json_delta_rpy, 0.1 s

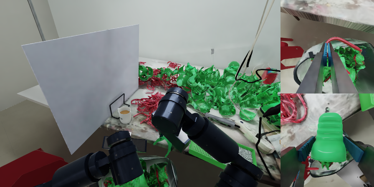R 528 -120 56, 26 -5 -96, -77 -61 -17, 60. L 540 55 13, 54 -1 -84, -9 -100 -5, 3. Base. Camera 140 2 557, 85 -1 -53, -2 -100 -1

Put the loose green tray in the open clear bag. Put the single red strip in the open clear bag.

{"right": {"position": {"x": -0.8, "y": 1.1, "z": 0.5}, "rotation": {"roll": 1.0, "pitch": 1.2, "yaw": 3.2}, "grip": 0.22}, "left": {"position": {"x": -6.6, "y": -7.2, "z": -21.8}, "grip": 0.00}}
